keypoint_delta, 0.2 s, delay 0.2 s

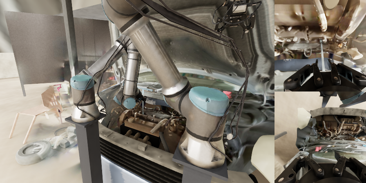R 465 -81 706, 24 88 41, -88 1 48, 88. L 48 395 1145, 37 64 67, -87 -1 49, 40. Camera 346, 0 26 97, 100 0 0

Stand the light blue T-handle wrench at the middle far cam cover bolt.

L473413451487499507513499493
